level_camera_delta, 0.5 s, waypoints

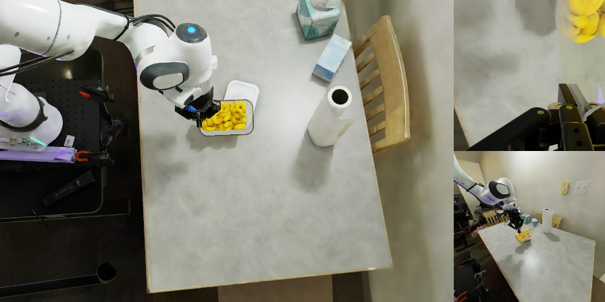R -83 1191 397, 0 96 -29, 100 1 5, 3. Camera 1379, 0 97 25, 100 0 0

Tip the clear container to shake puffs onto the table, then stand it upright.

R484496572524502499497
